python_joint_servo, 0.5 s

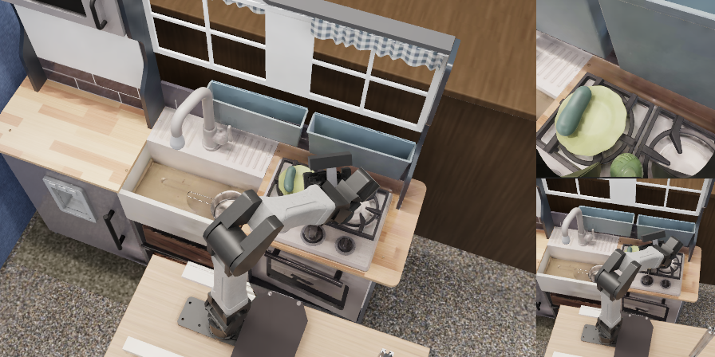R joints -32 95 57 -25 -40 -50, 343 -113 47, 64 37 -68, 49 -87 -1, 57. Camera -400 -255 1456, 46 18 -87, 35 -94 0
arm.servo_j([-0.553, 1.654, 0.999, -0.438, -0.701, -0.881])
arm.gripper.move(0.057)

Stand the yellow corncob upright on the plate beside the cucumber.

arm.servo_j([-0.562, 1.627, 1.011, -0.457, -0.726, -0.878])
arm.gripper.move(0.022)
